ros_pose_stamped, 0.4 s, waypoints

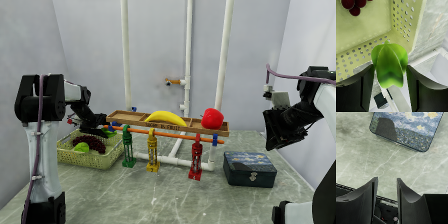R 181 -316 233, 65 19 -74, 29 -96 1, 25. L 461 305 125, 45 -23 -86, 85 -18 49, 45. Camera -321 -11 520, 94 3 -35, 3 -100 0
right_pose: {position: {x: 0.1807, y: -0.3158, z: 0.2329}, orientation: {x: -0.922, y: -0.138, z: -0.358, w: 0.050}}
right_gripper: {position: 0.0250}
left_pose: {position: {x: 0.4615, y: 0.3051, z: 0.1252}, orientation: {x: 0.761, y: 0.593, z: 0.111, w: 0.237}}
left_gripper: {position: 0.0449}

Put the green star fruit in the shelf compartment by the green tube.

right_pose: {position: {x: 0.1806, y: -0.3155, z: 0.2329}, orientation: {x: -0.922, y: -0.139, z: -0.357, w: 0.050}}
right_gripper: {position: 0.0253}
left_pose: {position: {x: 0.4121, y: 0.3012, z: 0.2554}, orientation: {x: 0.691, y: 0.650, z: 0.006, w: 0.316}}
left_gripper: {position: 0.0377}
